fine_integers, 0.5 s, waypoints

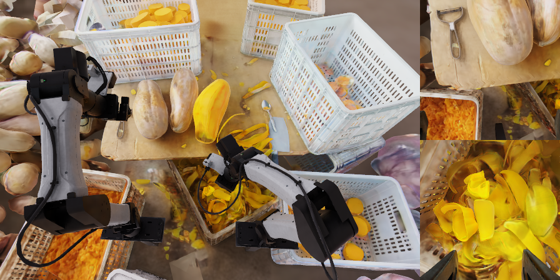R 178 -81 417, 11 22 -97, 89 -45 0, 51. L 276 274 672, 44 -2 -90, -1 -100 1, 98. Camera -126 -32 1214, 51 1 -86, 5 -100 1
17753,-8078,41688,-25446,-15729,-3196,5066,27618,27369,67191,30417,-170,7142,9820

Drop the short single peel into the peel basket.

17594,-8190,41656,-25466,-15731,-3069,5112,27611,27369,67189,30417,-173,7138,9820
